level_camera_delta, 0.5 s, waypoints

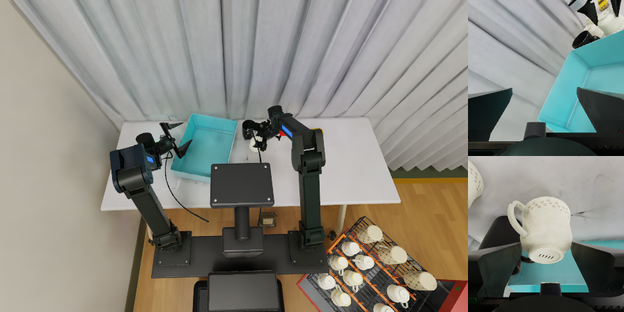R 112 905 563, -47 87 13, -28 0 -96, 63. L -210 788 533, 71 16 69, 34 78 -53, 84. Camera 993, 0 88 47, 100 0 0

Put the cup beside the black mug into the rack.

R538482475501500500459 L500500501500500500501
